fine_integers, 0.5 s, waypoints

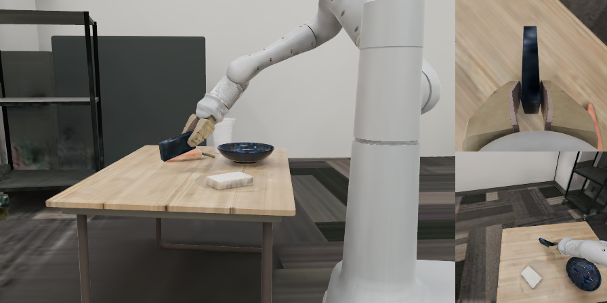R 548 -204 94, 55 39 -74, 73 -65 20, 25. Camera 237 1026 298, 15 -97 -19, -99 -15 0
54763,-20400,9353,-25340,-12543,-10811,2494

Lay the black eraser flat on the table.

57020,-20573,4791,-23332,-9406,-12202,0
